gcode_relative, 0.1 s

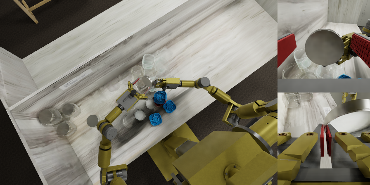R 533 -29 239, 55 82 13, 6 -19 98, 4. L 530 9 321, 23 -95 -19, -97 -24 1, 82. Camera 333 186 1257, 18 -12 -98, -57 -82 0

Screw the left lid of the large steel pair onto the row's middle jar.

T1 G91 G1 X0.0 Y0.0 Z0.0 A0.0 B0.0 C0.0 S0.0
T2 G91 G1 X0.4 Y-4.1 Z0.4 A0.0 B0.0 C0.0 S83.0
